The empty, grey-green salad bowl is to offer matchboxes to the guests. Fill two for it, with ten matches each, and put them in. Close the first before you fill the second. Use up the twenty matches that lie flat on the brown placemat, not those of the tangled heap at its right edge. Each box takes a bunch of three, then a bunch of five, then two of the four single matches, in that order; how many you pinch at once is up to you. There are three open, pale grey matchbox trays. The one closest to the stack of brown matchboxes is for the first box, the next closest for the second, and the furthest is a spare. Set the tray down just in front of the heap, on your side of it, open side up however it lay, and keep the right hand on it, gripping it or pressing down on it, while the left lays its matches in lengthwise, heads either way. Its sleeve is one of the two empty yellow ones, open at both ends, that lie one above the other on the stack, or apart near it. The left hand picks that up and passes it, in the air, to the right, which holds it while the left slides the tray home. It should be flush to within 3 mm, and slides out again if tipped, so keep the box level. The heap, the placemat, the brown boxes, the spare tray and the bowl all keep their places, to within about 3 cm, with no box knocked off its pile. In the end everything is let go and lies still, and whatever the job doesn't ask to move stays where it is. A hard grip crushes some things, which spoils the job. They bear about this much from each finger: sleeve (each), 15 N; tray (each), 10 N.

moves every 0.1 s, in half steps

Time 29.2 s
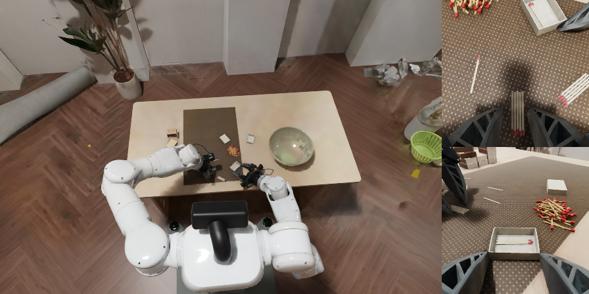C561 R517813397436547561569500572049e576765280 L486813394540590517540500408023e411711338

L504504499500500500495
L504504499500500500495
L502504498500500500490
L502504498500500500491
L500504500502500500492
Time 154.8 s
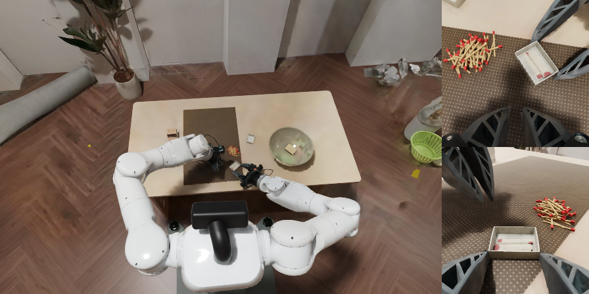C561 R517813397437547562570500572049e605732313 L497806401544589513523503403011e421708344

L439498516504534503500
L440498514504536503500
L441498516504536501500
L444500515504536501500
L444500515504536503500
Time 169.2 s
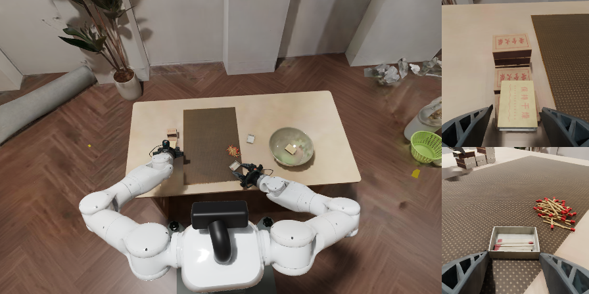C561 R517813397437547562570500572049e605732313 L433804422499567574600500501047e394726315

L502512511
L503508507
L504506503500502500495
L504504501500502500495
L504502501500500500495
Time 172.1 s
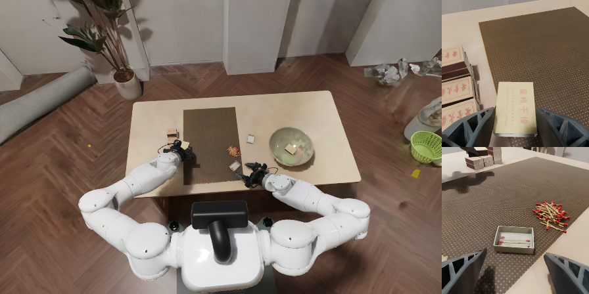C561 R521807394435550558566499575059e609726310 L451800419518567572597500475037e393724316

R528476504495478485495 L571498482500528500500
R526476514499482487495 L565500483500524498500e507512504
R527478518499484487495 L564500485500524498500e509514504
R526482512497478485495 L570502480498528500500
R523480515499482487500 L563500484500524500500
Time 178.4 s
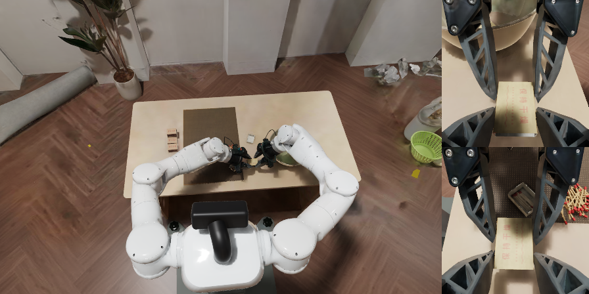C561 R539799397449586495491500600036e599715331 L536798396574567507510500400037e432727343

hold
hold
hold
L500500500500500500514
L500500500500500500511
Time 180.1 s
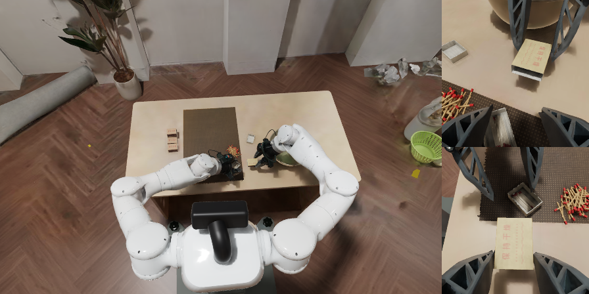C561 R539799397449586495491500600036e599715331 L519801394565567536548501412047e413733331

L459520483498470500500e473536453
L466518487498476500500e482530461
L479512494498486500500
L483510494498488500500
L482506500500486500500
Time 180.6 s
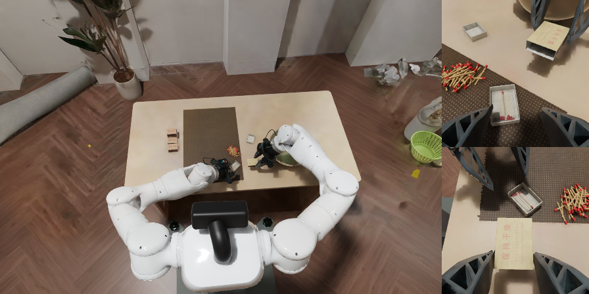C561 R539799397449586495491500600036e599715331 L513804391559567546562500421047e409738324

L480510496500486500500
L482508496500488500500
L482508496500488500500
L482508498500488500500
L484508499498490500500
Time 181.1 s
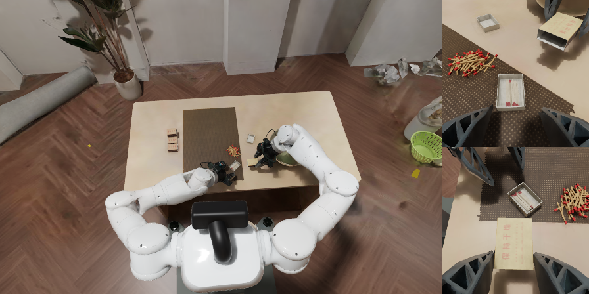C561 R539799397449586495491500600036e599715331 L509806390554567551569500428047e408740321

L488504499500494500500
L493500503
L495500503
L495502503
L495502503
L495500503
L495500503
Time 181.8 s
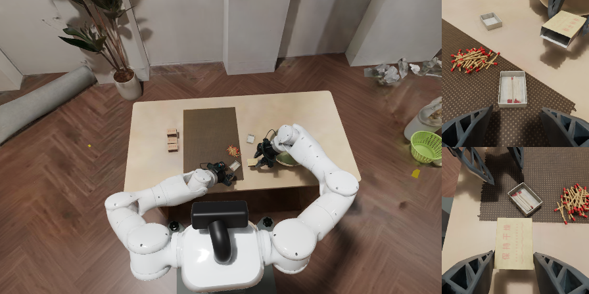C561 R539799397449586495491500600036e599715331 L509806390553567552570500429047e408740320

L496500501
hold
hold
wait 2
L513518515
L523532527
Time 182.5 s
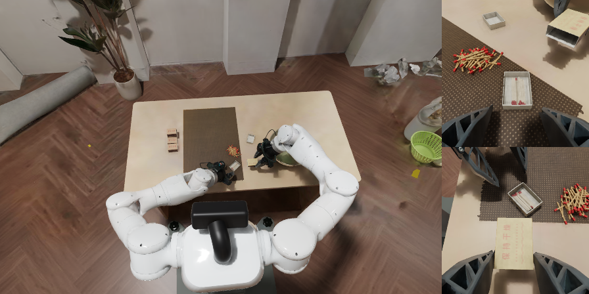C561 R539799397449586495491500600036e599715331 L509808392552567553571501429047e409741321

L528532524
L519522516
L516514512
L511510508
L509506504
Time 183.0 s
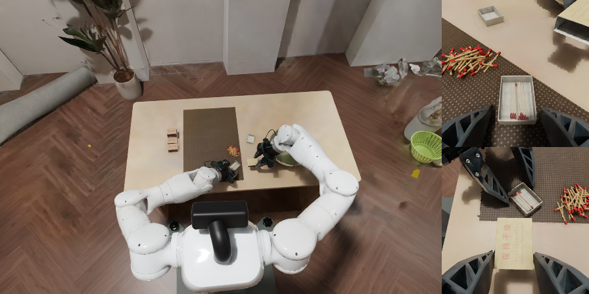C561 R539799397449586495491500600036e599715331 L513813396552567553571500429047e415743323

L506502501498500500495
L504500499498500500495
L502500500500500500495
L502500500500500500495
L502500500500500500495
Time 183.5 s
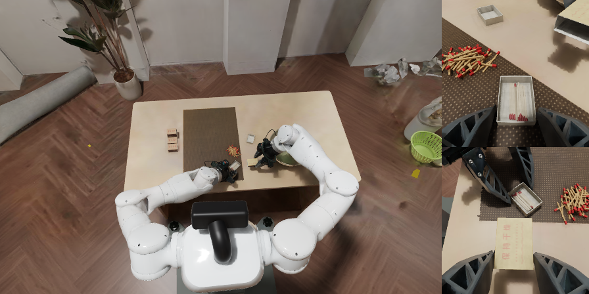C561 R539799397449586495491500600036e599715331 L513813396552567553571500429040e415743324

L502500500500500500495
L502500500500500500495
L500500500500500500495
L500500500500500500495
hold
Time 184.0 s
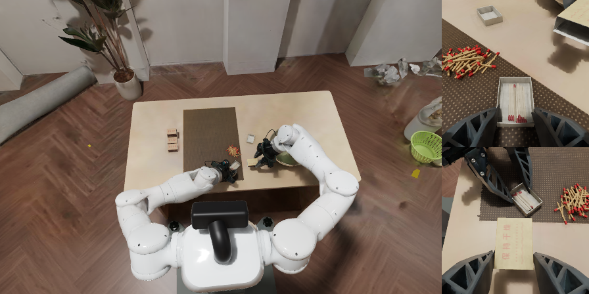C561 R539799397449586495491500600036e599715331 L513813396553567553571500429032e415743324

hold
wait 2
L500476500500500500495
L500452500500500500495
L501460504502500498495
L499484504502500498508
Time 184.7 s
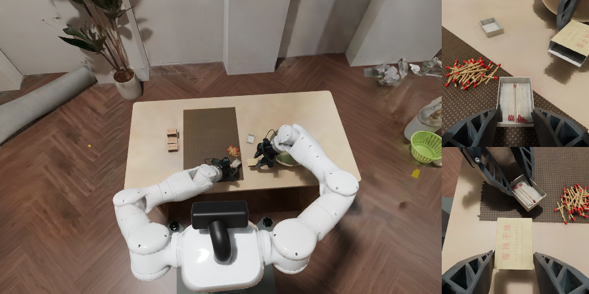C561 R539799397449586495491500600037e599715331 L514807396553567553571500429032e414742324

hold
hold
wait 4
L505490497501512496500
L509480496504526493500
L504476503506530493500
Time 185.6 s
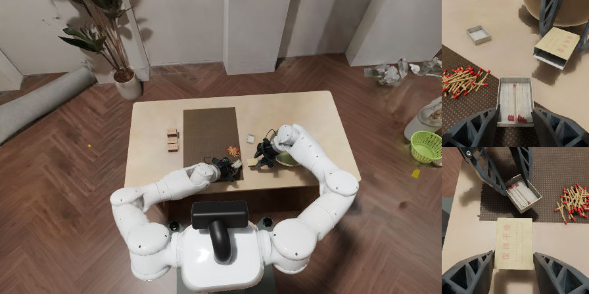C561 R539799397449586495491500600037e599715331 L515805395560564548564498423032e412740324

L501478504506530493500
L504482503508530491500
L504488503508528491500
L504496503506528493500
L504496503506530493500
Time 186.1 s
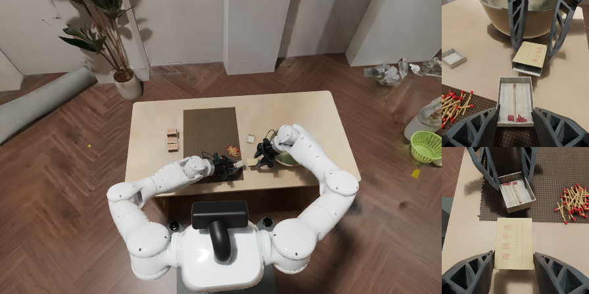C561 R539799397449586495491500600037e599715331 L517801394576556532539498408032e410735327

L507494504506530493500
L508496502506530493500
L505498503503516495500
L501500506
hold
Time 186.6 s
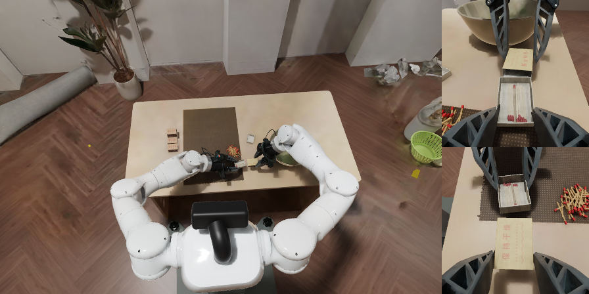C561 R539799397449586495491500600037e599715331 L519800394584551519522500402032e413734330

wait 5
L508500502501502496500
L513502505502504492500
L514504503
L508502500
L506500499
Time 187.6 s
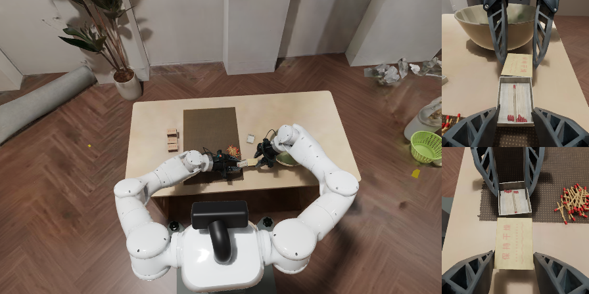C561 R539799397449586495491500600037e599715331 L521800394586548517520500402032e415735331

hold
L502502498
L503504496
L503506496
L503506495
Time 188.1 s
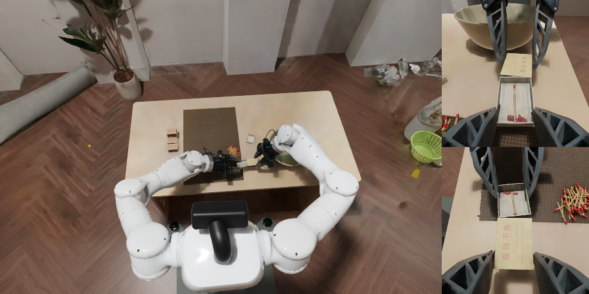C561 R539799397449586495491500600037e599715331 L522800394586548518520500402032e416735331

L505504495500500502500
L507500497499500504500
L508496500499504512500
L507494504499508516500
L507490504499512516500
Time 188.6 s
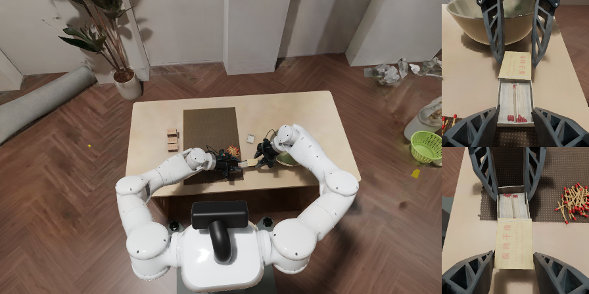C561 R539799397449586495491500600037e599715331 L523800394582555514517500401032e417733333

L507490506499512516500
L505492503500506510500
L504494503
hold
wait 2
L505498503501506506500
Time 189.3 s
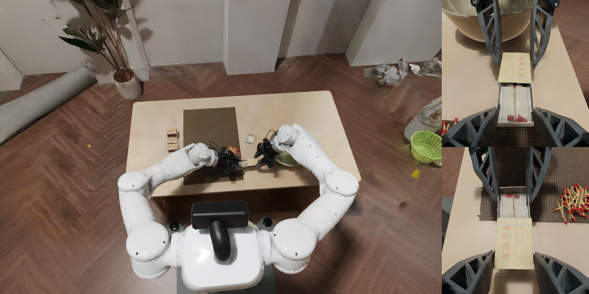C561 R539799397449586495491500600037e599715331 L523799395579560511513500401032e419730336

L509498504500512510500
L517496506501508506500
L522498505
L524500501
L524500503
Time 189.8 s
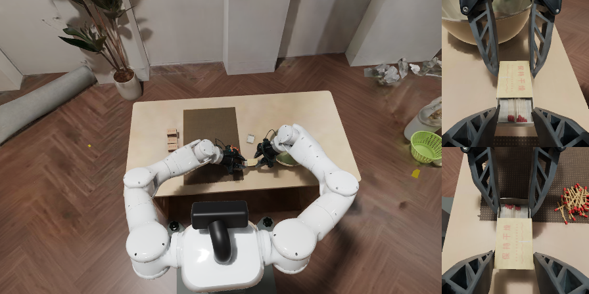C561 R539799397449586495491500600037e599715331 L528799395577563507508501400032e424729339

L514500501498500500514
L506500501498500500508
hold
hold
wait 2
L482502498
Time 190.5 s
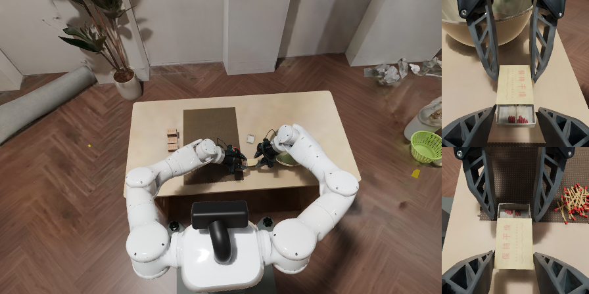C561 R539799397449586495491500600037e599715331 L529799396577563506508500400041e426729340

L468502497
L467502499502498500500
L486502499502500500495
L496502497502500498495
L498502498500500500495
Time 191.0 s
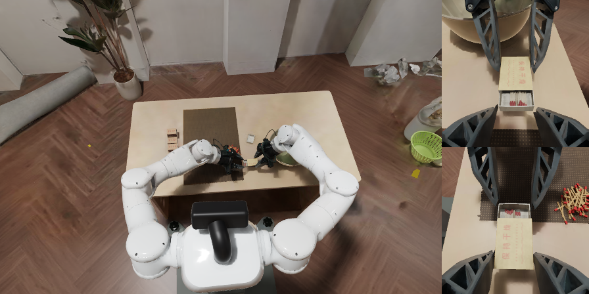C561 R539799397449586495491500600037e599715331 L525798395577563507509501400036e422728339

L496504499500500500495
L498502500500500500495
L498502500500500500495
L498502500500500500495
L498502500500500500495
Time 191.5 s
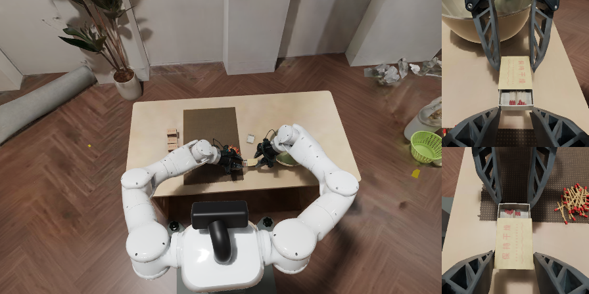C561 R539799397449586495491500600037e599715331 L525799395577563507509501400028e422729339

hold
hold
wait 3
L510500500
L518500502
L518498500
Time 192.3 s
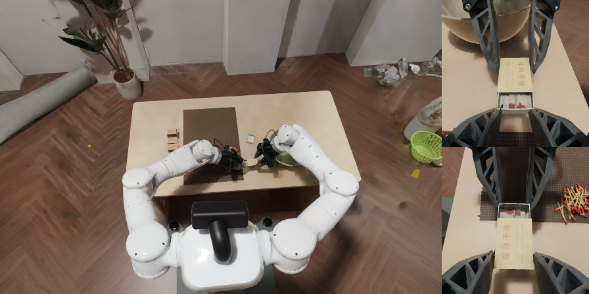C561 R539799397449586495491500600037e599715331 L526799395577563507508501400026e424729339

L516498501
L516498503
L520498502
L516498503
L514496503
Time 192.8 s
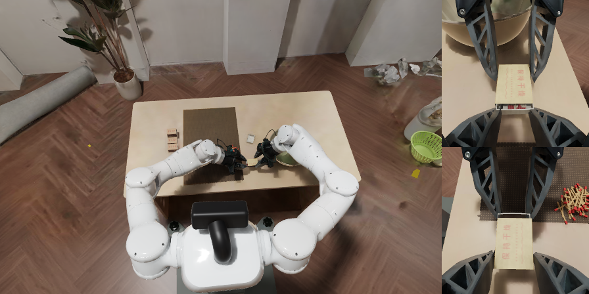C561 R539799397449586495491500600037e599715331 L529799396577563507508501400026e426729340

L514496503
L512496502
L508496502
L504498503
L504498503
L504496501
L504496501
L504498501
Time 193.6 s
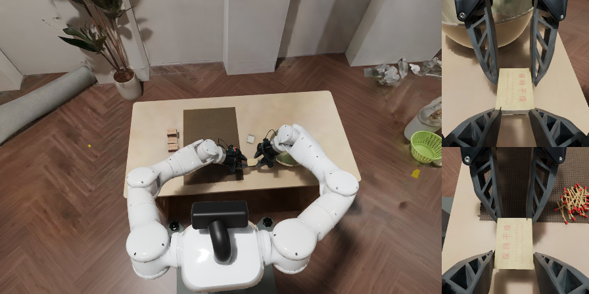C561 R539799397449586495491500600037e599715331 L531799396577563507509501400026e427729340

hold
hold
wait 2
L476494497
L452486496
R509478504500506502500 L431482496
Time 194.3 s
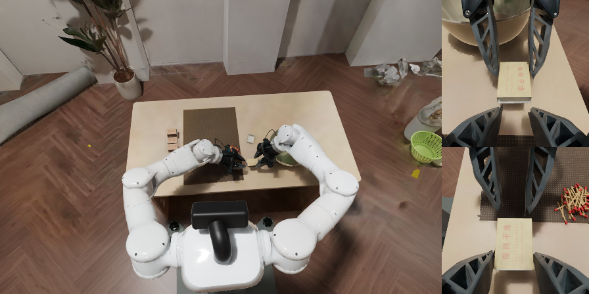C561 R539799397449586495491500600037e600715330 L525797395577563507509501400026e422728338

R519456506500510502500 L429478495
R523446509502510500500 L434478494
R532446511502516500500 L434478494
R546446514502524502500 L430478493
R552450517502526502500 L431478496
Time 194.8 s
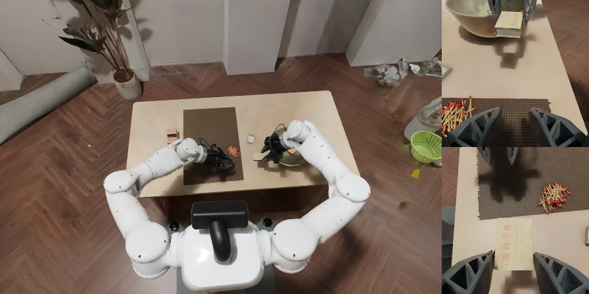C561 R545788399448585502504500600037e605711326 L510793394577563507509501400026e410724334

R559466519502530502500 L460486498e474498480
R567480520502534502500 L488494499e490506490
R550490513500524500500 L501502494
R551498511500524500500 L499502496
R560498517500530502500
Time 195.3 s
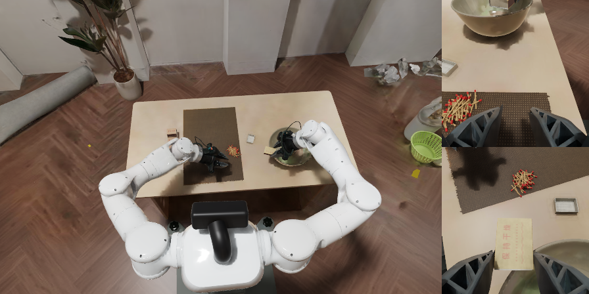C561 R560783404449584517531499595037e610709318 L505791394578563508509501400026e407724331

R551502509500524502500
R551502511500524502500
R560502515500532502500
R551500511500524500500
R551508509500524502500
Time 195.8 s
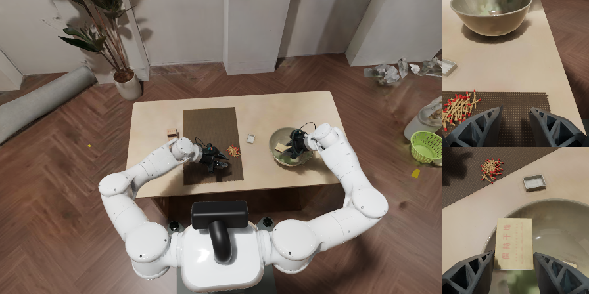C561 R572783407453584527550499587037e613708313 L505791394577563507509501400026e407724331

R560512517499532504500
R553514509498524500500
R538532506495520503500e499520496
R534550511494522507500e493530505
R528554502492518507500
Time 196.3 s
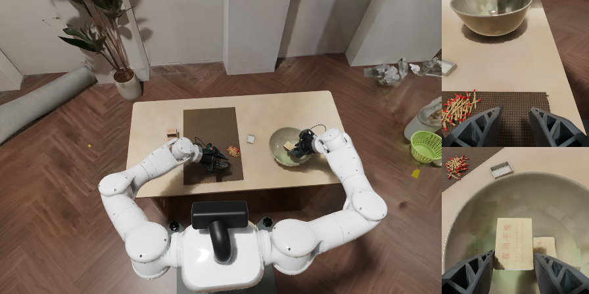C561 R584789411457583536569503573037e613712312 L505791394577563507509501400026e407724331

R501560494490508508500
R484558499489502512500
R481562494487500512500
R488538498492500507500
R492530498495500505500
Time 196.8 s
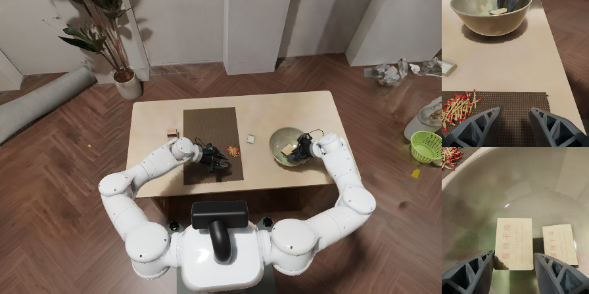C561 R583801411452582531570514570037e609717317 L505791394577563507509501400026e407724331

R492530498495498505500
R493532496495498503500
R492526498495500503500
R495520497
R496518497
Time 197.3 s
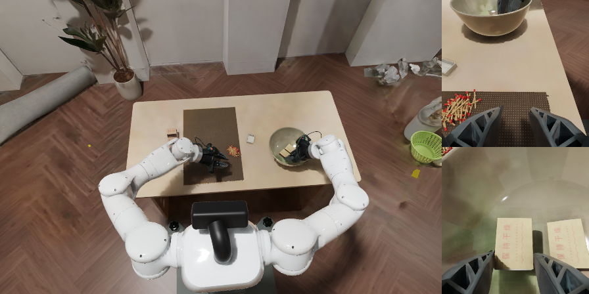C561 R581807411450582529569518570037e606720320 L505791394577563507509501400026e407724331

R498518498
R498518498
R496516499
R498514500
R498508500
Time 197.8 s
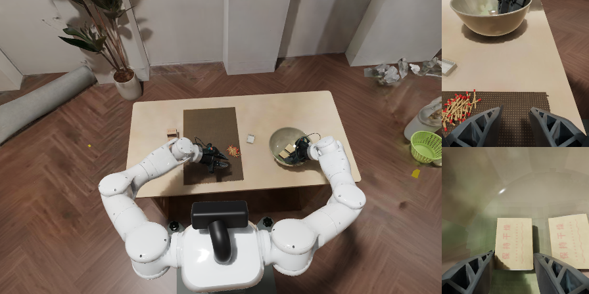C561 R581810411450582529569518570037e605721321 L505791394577563507509501400026e407724331

R498504498
hold
hold
R498502498500500500514
hold
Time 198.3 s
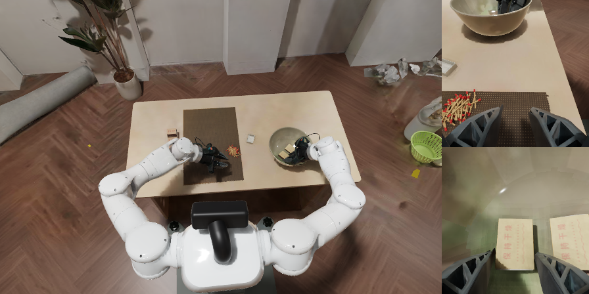C561 R581810411450582529569518570041e605722321 L505791394577563507509501400026e407724331

R500500498500500500496
R502500500500500500495
R502500500500500500495
hold
hold
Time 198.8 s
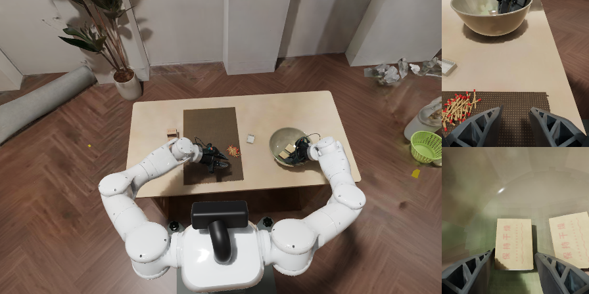C561 R581810410450582529569518570041e605721320 L505791394577563507509501400026e407724331

hold
R507476497
R515450495
R532424494508500491500
R538410494515500485500
R544406485517500485500
